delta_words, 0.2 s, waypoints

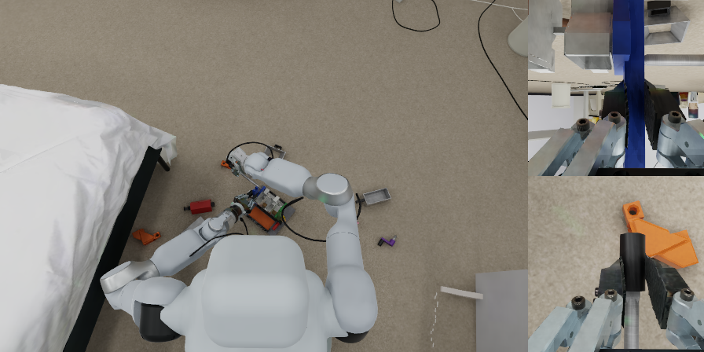R -140 1367 539, -40 86 31, 62 0 79, 19. L -32 1344 410, 54 50 68, -78 0 63, 13. Camera 1495, 0 94 34, 100 0 0

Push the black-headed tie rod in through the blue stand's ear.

R right 3 up 1 tipaway 0 close 12 L tipaway 0 close 10
